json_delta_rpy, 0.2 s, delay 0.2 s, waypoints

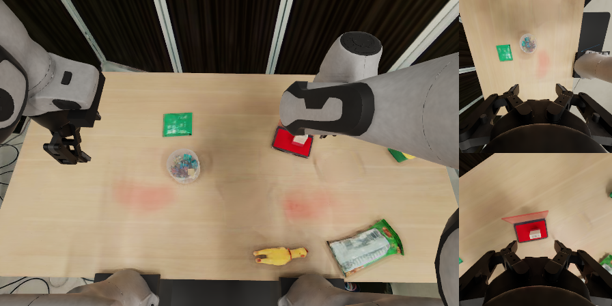R 462 -244 125, 1 -1 -100, -46 -89 0, 85. L 330 261 320, -2 1 -100, -100 0 2, 85. Camera 116 -22 793, 37 0 -93, 2 -100 1

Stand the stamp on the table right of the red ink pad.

{"right": {"position": {"x": 1.5, "y": -0.3, "z": -8.9}, "rotation": {"roll": 0.4, "pitch": 0.4, "yaw": 9.6}}}
